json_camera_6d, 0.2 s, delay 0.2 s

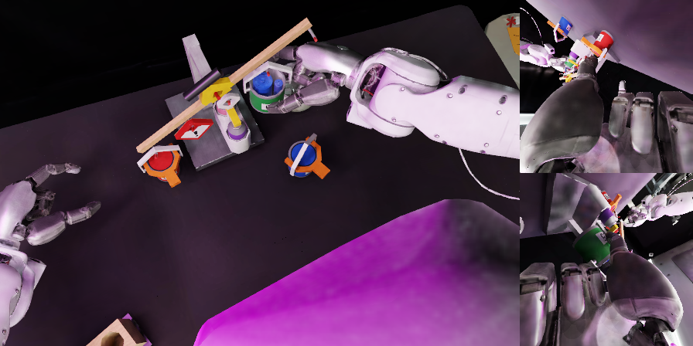R 21 -141 724, -75 38 55, 24 92 -30, 58, tips -49 -65 196, -46 -139 201, -24 -81 96, -2 -80 90, 17 -88 80. L -308 33 731, 64 -20 74, -56 -78 28, 65, tips -50 61 189, -50 142 195, -24 86 93, -4 87 86, 15 92 76. Camera 795, 0 -33 -94
{"right": {"position": [0.021, -0.141, 0.724], "rotation": [0.617, 0.091, 0.782, 0.243, 0.922, -0.300], "gripper": 0.058, "thumb": [-0.049, -0.065, 0.196], "index": [-0.046, -0.139, 0.201], "middle": [-0.024, -0.081, 0.096], "ring": [-0.002, -0.080, 0.090], "little": [0.017, -0.088, 0.080]}, "left": {"position": [-0.308, 0.033, 0.731], "rotation": [-0.523, 0.595, 0.611, -0.563, -0.779, 0.276], "gripper": 0.065, "thumb": [-0.050, 0.061, 0.189], "index": [-0.050, 0.142, 0.195], "middle": [-0.024, 0.086, 0.093], "ring": [-0.004, 0.087, 0.086], "little": [0.015, 0.092, 0.076]}}

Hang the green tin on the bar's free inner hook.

{"right": {"position": [0.020, -0.140, 0.731], "rotation": [0.614, 0.091, 0.784, 0.246, 0.922, -0.300], "gripper": 0.045, "thumb": [-0.049, -0.064, 0.196], "index": [-0.046, -0.139, 0.201], "middle": [-0.024, -0.081, 0.096], "ring": [-0.002, -0.080, 0.089], "little": [0.017, -0.088, 0.080]}, "left": {"position": [-0.308, 0.033, 0.731], "rotation": [-0.524, 0.593, 0.611, -0.562, -0.780, 0.275], "gripper": 0.067, "thumb": [-0.050, 0.062, 0.189], "index": [-0.050, 0.142, 0.195], "middle": [-0.024, 0.086, 0.093], "ring": [-0.004, 0.087, 0.086], "little": [0.015, 0.092, 0.076]}}
